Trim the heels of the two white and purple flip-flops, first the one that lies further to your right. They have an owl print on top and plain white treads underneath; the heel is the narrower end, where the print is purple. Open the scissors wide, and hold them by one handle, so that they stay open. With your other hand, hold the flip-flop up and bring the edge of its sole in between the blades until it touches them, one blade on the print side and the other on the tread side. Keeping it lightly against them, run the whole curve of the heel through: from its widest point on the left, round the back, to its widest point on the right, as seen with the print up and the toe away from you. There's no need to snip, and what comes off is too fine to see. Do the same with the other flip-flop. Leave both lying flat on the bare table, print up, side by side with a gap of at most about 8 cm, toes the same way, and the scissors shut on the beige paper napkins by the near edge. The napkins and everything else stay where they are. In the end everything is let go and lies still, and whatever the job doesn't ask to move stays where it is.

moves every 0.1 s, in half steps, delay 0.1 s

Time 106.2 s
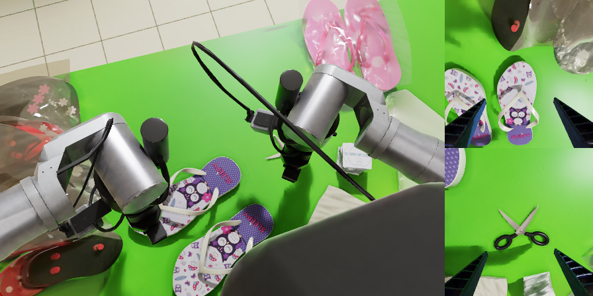C573 R547721316500600502537498593102e595643277 L466700280486599491448500585101e427612244

R497504495494494498500
Re500494508
R494500498
hold
hold
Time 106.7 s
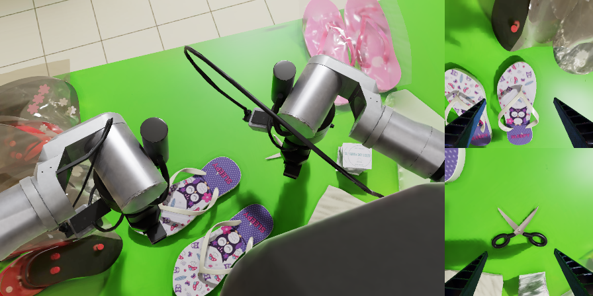C573 R547722316501600500534500594102e593641280 L466700280486599491448500585101e427612244

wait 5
R498508499
R496514499
R495524496499500502500
R497530497
R501526496
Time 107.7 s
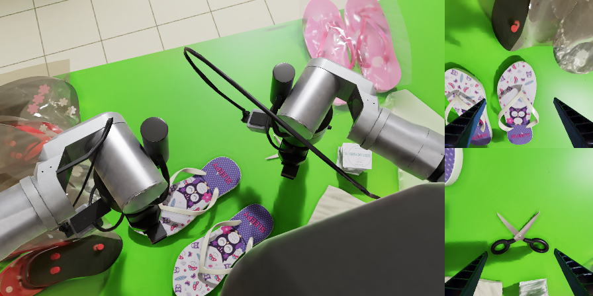C573 R546727316500600500534500594102e592642279 L466700280486599491448501585101e427612244

R499520496
R499512498
R499506498
R499502498500498500460
R499502498502498501460
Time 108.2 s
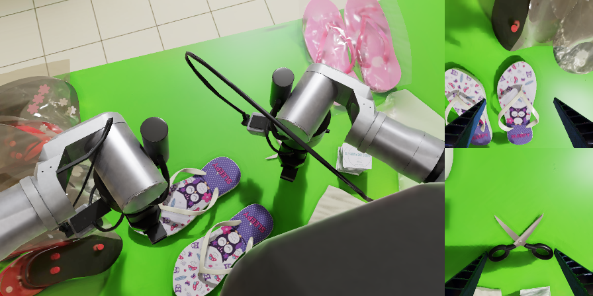C573 R546729316500600499534501594088e592642279 L466700280486599491448501585101e427612244

R499500498502500501460
R501500498500500500460
R502500501500500500460
R504500501500500500460
R502500501500500500460
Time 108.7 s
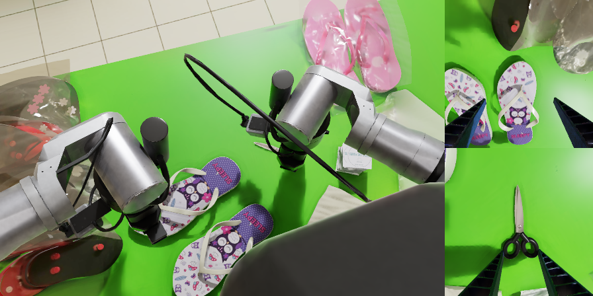C573 R546729316500600500533500594053e592643279 L466700280486599491448501585101e427612244

R501502498500500500460
R501502498
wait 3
R502492499
R505482497500498500490
R528468489505476497490
R550460479507458496490
